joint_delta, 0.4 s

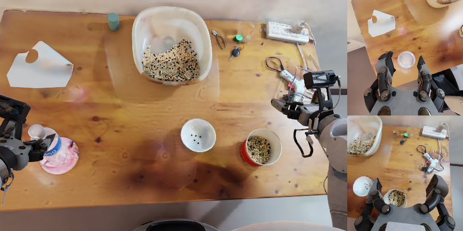R joints -89 -79 92 -126 -77 -2 65, 452 -242 204, 78 11 -61, 14 -99 -1, 121. L joints 109 -65 -130 -121 38 -34 -67, 337 421 212, 67 -22 -71, -32 -95 0, 60. Camera 148 202 855, 35 -15 -93, -3 -99 14

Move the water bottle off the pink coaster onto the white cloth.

L494499509504506504501459
